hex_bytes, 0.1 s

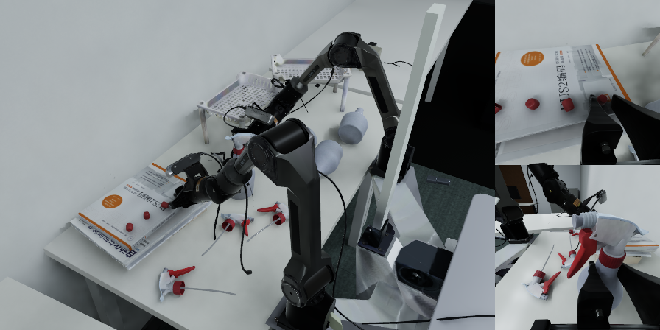R -21 713 948, -55 28 -79, -82 -1 57, 35. L -166 745 832, -56 61 57, 72 1 69, 28. Camera 834, 0 62 79, 100 0 0

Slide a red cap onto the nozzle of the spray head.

800800800800800800FFF8038018048047F6806C9D
